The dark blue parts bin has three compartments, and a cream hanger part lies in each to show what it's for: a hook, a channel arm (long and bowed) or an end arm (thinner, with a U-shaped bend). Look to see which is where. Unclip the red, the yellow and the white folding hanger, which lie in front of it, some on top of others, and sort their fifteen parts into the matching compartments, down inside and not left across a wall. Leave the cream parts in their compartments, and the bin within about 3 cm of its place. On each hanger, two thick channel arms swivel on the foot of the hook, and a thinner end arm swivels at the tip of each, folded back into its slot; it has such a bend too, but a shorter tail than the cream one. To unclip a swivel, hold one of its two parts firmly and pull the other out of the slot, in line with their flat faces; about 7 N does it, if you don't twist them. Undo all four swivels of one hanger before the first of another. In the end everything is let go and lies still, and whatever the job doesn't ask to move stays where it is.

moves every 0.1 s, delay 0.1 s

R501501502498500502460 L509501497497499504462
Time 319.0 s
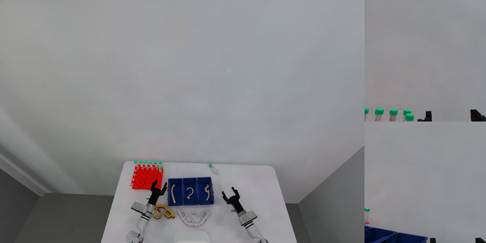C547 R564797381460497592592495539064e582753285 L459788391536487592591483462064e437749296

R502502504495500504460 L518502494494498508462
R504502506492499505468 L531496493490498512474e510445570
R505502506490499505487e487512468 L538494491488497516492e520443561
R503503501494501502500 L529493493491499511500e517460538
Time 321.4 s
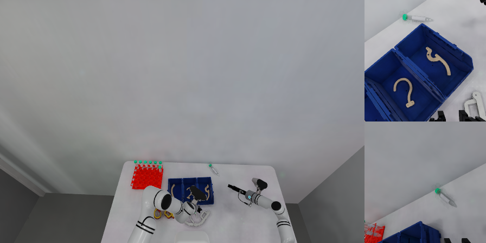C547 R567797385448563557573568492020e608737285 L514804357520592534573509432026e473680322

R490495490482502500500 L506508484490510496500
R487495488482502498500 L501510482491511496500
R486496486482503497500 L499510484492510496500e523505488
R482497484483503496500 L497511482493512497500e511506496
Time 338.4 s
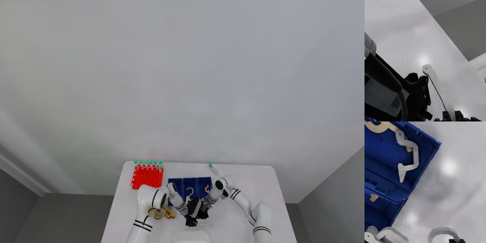C547 R515806342464590476555500417006e578727320 L512805333543588479456500410012e467685325

L506499494499493500490
L506499492499494500490
L506499492499497499490
R499500502 L506498491498499499490
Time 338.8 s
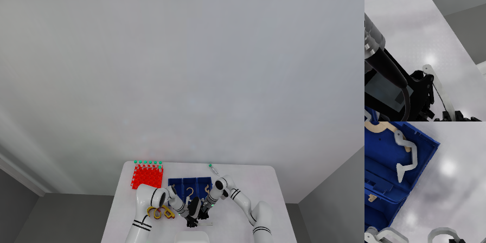C547 R515806341465590476556499417006e578727320 L513805333543589484463501407012e466683325

R499500502 L507498490498498499490
R499500502 L507498490
R499500502 L506498490
R499500502 L505498490497501499490
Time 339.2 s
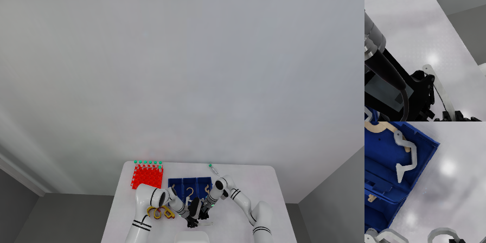C547 R515806341465590476556499417006e578727320 L513805333543589486466502406012e466682325

R499500502 L505498490497501499490
R499500502 L506498490498501498490
R499500502 L506498490498501498490
R498499503 L505498492497500499490
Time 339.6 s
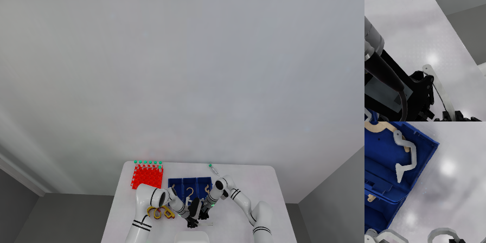C547 R516806341465590475556499417006e578727320 L513805332543589486465502406012e466682325

R498499503 L505498492497500499490
R498499503 L504498492
R498499503 L504498492
R498499503 L504498492
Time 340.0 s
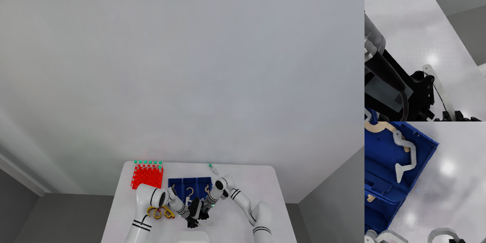C547 R516806341465590475556499417006e578727320 L514805332544589486466501406012e467683325

R498499503 L504498492
R498499503 L504498492
R498499503 L504498492
R498499503 L504498492
R498499503 L504498492
R498499503 L505498491498504499490
R498499503 L506498490498507499490
R498499503 L507498490498509499490
R498499503 L508498489498509498490
R498499503 L507498491498505498490
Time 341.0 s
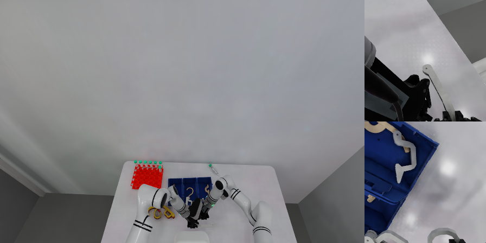C547 R515806342464590477555500417006e578727320 L515804329543588479456500410012e468684324

L501501498
R502501497 L498502504
R502501498 L498502504
R502501499 L497502503
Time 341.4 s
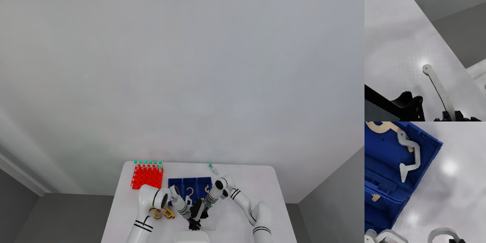C547 R515806342464590477555501416006e578727320 L516804328543587478455500411012e468684324

L497502503
L498501502
L499501502
hold
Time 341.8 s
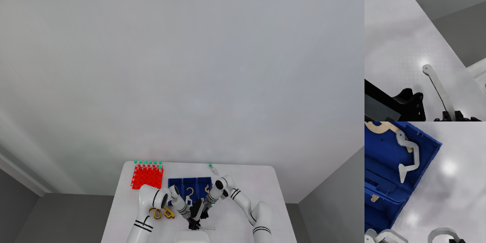C547 R515806342464590476555500417006e578727320 L516804329543588478455500411012e468684324

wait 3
R502499501500502500495 L490496499500496501490
R504498503500505500495 L481492497500491501490
R508497505501509500495 L473487501500487501490
R509497506501511500495 L468486506501483502490
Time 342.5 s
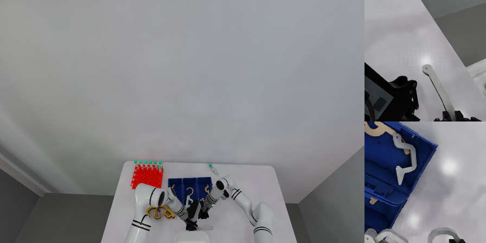C547 R516806342463590478551500414006e580727319 L510803328543588482462499408012e464680325

R507498504501508500495 L477490507501488501490
R506498504501510500495 L479489510500487501490
R506497504500514500495 L474488514500483501490
R506498503500509500495 L479491511500487501490
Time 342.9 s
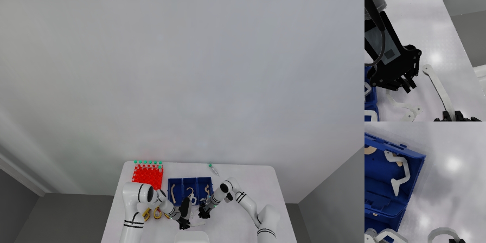C547 R518805343461590484538500407006e585729316 L500799331544590491481499402012e455674325

R503498502501511501495 L483492517501486501490
R501498502501516501495 L482491523501482501490
R501499500501518500495 L479493532501479502490
R499499500501519500495 L482495534501479502490
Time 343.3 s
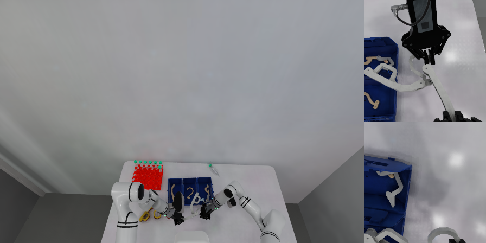C547 R519804344458590493515500401006e590732311 L491796340542591503508499400012e448670324

R496499499501518500495 L486498535501480502490
R495500498500518500495 L488500536501480502490
R491499498501518501495 L489504535502481502490e497505502
R490500499501518501495 L490506532502481502490e497507503
